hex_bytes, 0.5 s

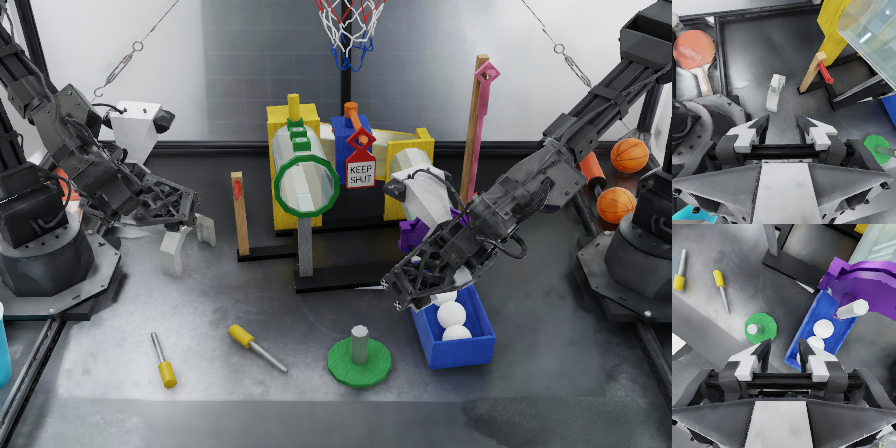R 101 622 691, -31 88 37, 81 4 58, 44. L -245 580 812, 14 76 64, 98 -2 -20, 43. Camera 729, 0 59 81, 100 0 0

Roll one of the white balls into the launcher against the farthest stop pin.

81897675F69079AA916D94DA8EB6F29D879C5D4700
